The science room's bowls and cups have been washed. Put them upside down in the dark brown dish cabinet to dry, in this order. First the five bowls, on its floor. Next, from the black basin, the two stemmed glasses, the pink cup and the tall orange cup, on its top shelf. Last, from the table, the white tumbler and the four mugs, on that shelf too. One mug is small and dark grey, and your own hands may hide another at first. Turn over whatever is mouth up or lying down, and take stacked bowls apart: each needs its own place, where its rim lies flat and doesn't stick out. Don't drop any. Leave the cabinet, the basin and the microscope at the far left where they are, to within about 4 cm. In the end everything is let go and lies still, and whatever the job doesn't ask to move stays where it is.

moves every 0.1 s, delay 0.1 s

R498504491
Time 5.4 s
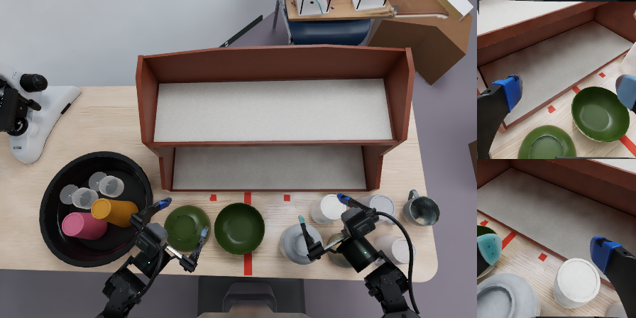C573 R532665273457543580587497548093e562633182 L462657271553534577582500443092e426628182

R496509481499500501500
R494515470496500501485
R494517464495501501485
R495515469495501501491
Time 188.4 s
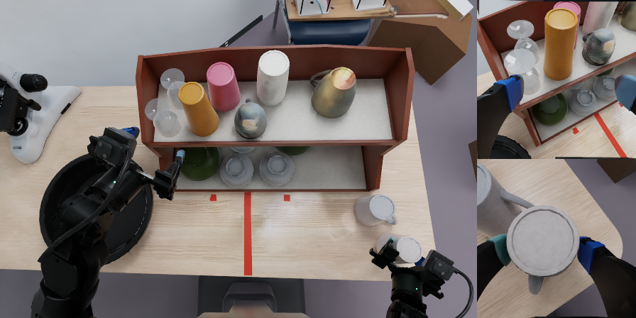C573 R588691249540571558582500443065e546635174 L454624300538549578590499456090e414632221

hold
R501490501
R503479502500500499490
R505465505499499497490
R506458508498499496490
R505453516500498496490
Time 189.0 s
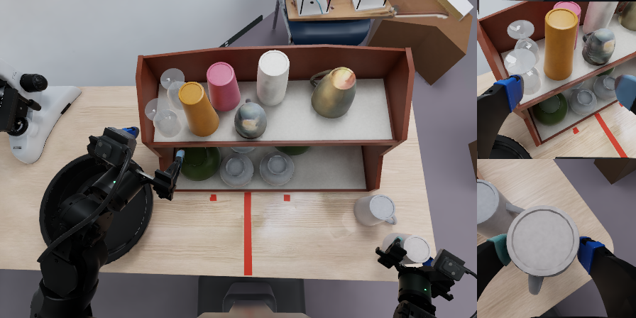C573 R590680250542571556581498442065e547633173 L454624300538549578590499456090e414632221

R503454522501498496490
R498458530502498497490
R494461536504497498490
R488463543506496499490
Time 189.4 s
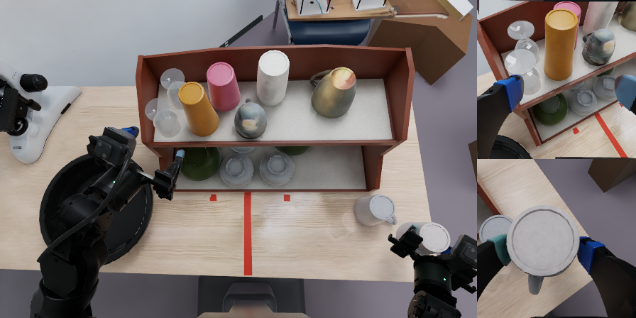C573 R590665259543570557582497442065e553632175 L454624300538549578590500456090e414632221

R486464546506496499490
R482466547507496500490
R480466548507496500490
R478466546507496500490
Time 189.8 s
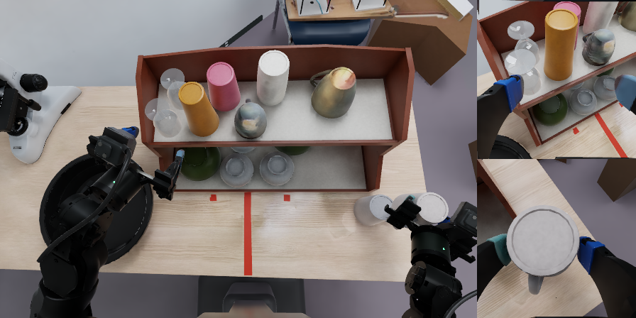C573 R584655274541568561582502443065e561637187 L454624300538549578590500456090e414632221

R476464545508496499490
R474462542508497499490e511515554
R473462541507497500490e505515558
R475465539508499502490
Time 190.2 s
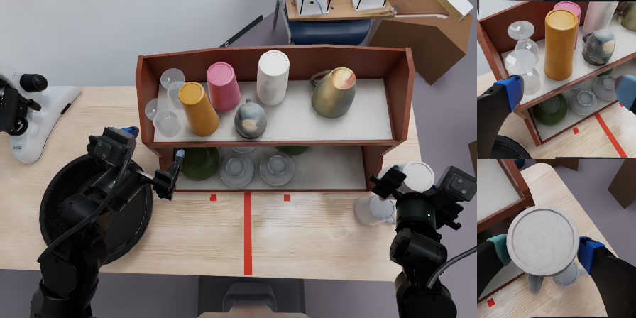C573 R574645288538566565584506446065e568641204 L454624300538549578590500456090e414632221

R480469537507500501490
R486475531506500499490
R490479533504501498490e484507546
R493484536501503499490e475508549
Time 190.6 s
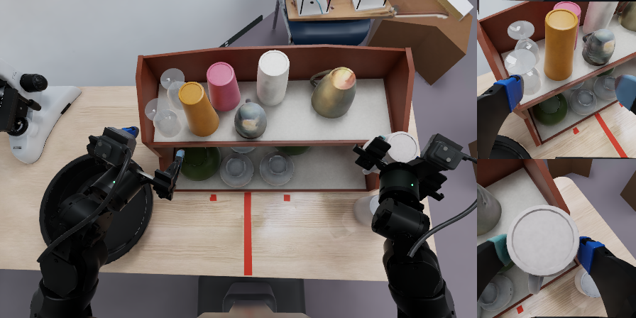C573 R568637299539563567583507445065e567643222 L454624300538549578590500456090e414632221

R489488535501503503490
R493493536499503501490
R502497538497505499490e475496540
R504499534496505499490e472497536
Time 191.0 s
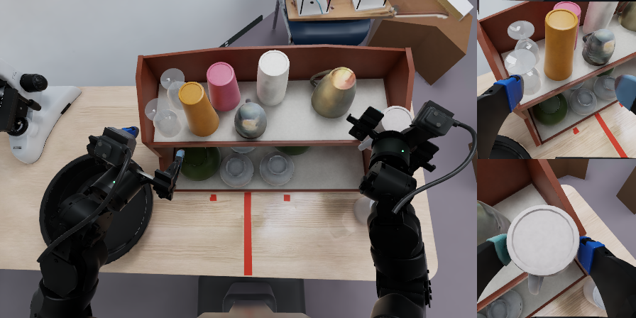C573 R567637313543566562580504440065e560643236 L454624300538549578590500456090e414632221

R500503528496504501490
R501505523495504501490
R503505518495504499490
R501501512498502499490e478499514
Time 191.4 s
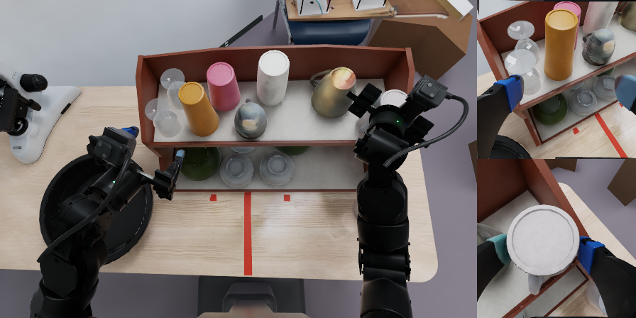C573 R569641321546571553576500435065e553642245 L454624300538549578590500456090e414632221

R500502507e476505506
R495507504
R495511502
R498510501
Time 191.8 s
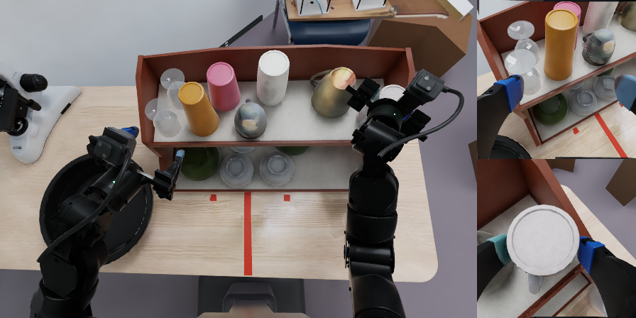C573 R569642323546570554576501434065e547643247 L454624300538549578590500456090e414632221

R499509501e486504500
R499507501e484504500
R496509500
R496508500
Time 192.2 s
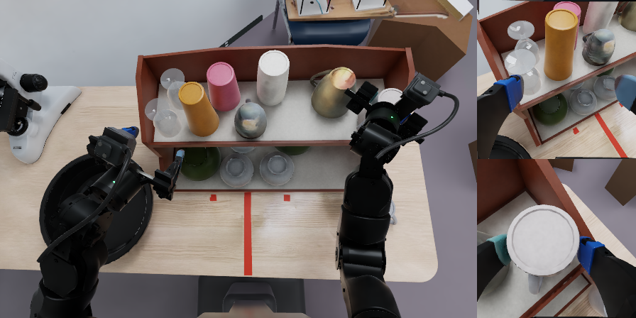C573 R569645323546570554575501434065e544644246 L454624300538549578590500456090e414632221

R499504500499500500523
R499501501499500500523
R499501501499500500519
R498501501
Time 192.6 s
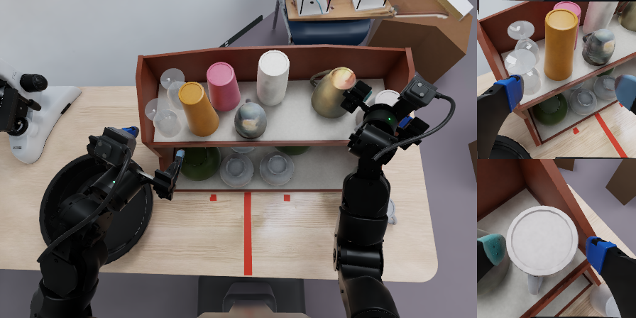C573 R569645323547570554575501434086e544645245 L454624300538549578590500456090e414632221

R498501500
R498501500
R498501500
hold
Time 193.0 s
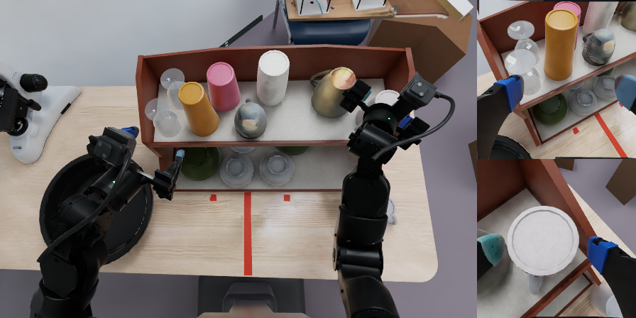C573 R569646323547570554575501434086e543645246 L454624300538549578590500456090e414632221

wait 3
R499495499
R498490498
R495480496
R494474495
R495476495502498499500
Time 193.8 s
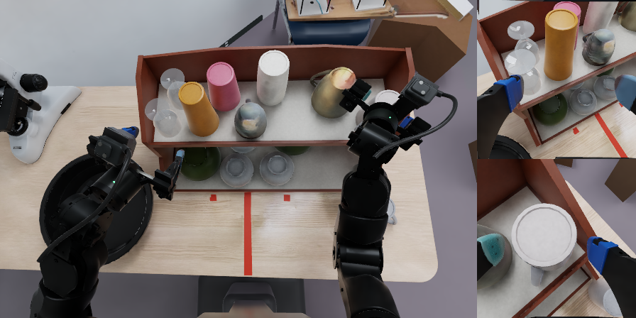C573 R567641321546572552575500434086e543644247 L454624300538549578590500456090e414632221

R496481495503497498500e495499502
R496492492505492498500e497508489
R493503490506487500500
R495516484505485500500
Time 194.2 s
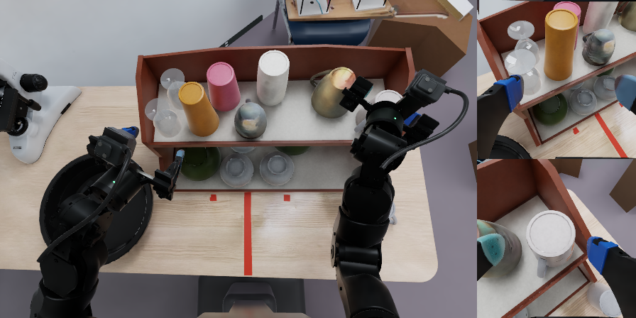C573 R563635319540567563582504444086e543646244 L454624300538549578590500456090e414632221

R498522479506484498500
R502527474505484497500
R502531471503483497500
R505534470502484497506
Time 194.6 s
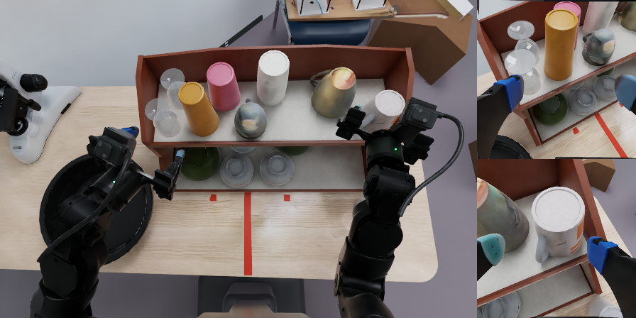C573 R561642312522558578594508467086e545651228 L454624300538549578590500456090e414632221

R508535469501485497506
R508529476499491498500
R509528477499491497500
R508528476500487498500
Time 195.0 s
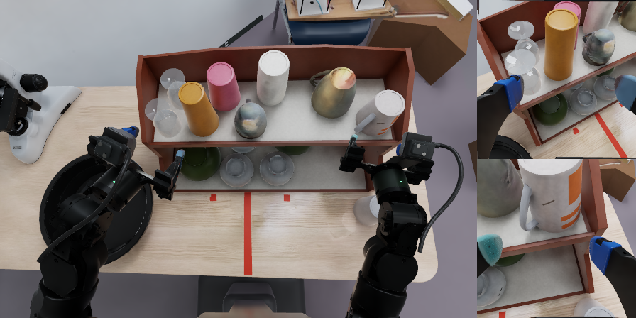C573 R562651304509553584599507485092e549653212 L454624300538549578590500456090e414632221

R512531475498489498500
R513531475498490497500
R513530475499488498500
R514529476498490498500
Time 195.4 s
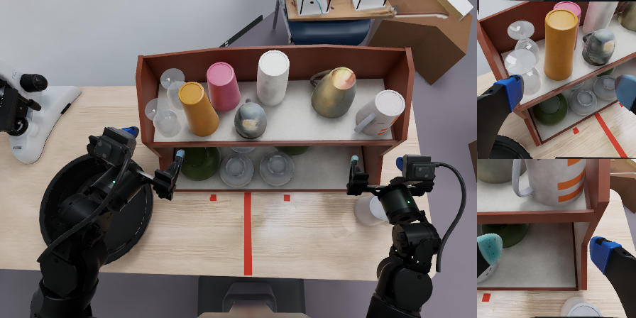C573 R566661296495552585600505503092e553649202 L454624300538549578590500456090e414632221

R516528475497490498500e527480479
R515527474498488498500e532476481
R515527474496488496500
R515526473495488496500
